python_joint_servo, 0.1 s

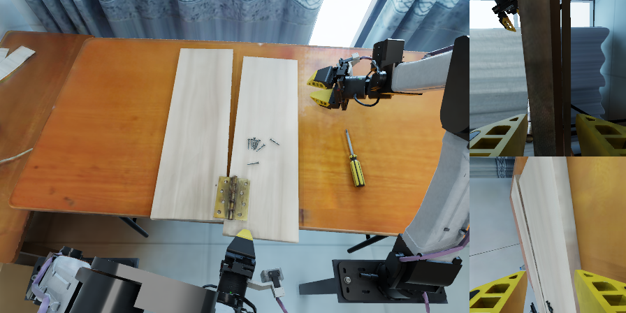R joints -5 127 75 -5 -59 38, 473 -209 57, 35 83 -43, -18 -39 -90, 41. L joints -104 132 51 -5 -82 5, 86 -20 0, 96 -25 -15, -14 6 -99, 41. Camera -32 -1 620, 46 1 -89, 1 -100 0
right.servo_j([-0.089, 2.221, 1.311, -0.091, -1.036, 0.655])
right.gripper.move(0.041)
left.servo_j([-1.815, 2.310, 0.887, -0.085, -1.423, 0.087])
left.gripper.move(0.041)

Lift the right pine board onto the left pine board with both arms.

right.gripper.move(0.040)
left.servo_j([-1.807, 2.294, 0.893, -0.052, -1.436, 0.097])
left.gripper.move(0.000)
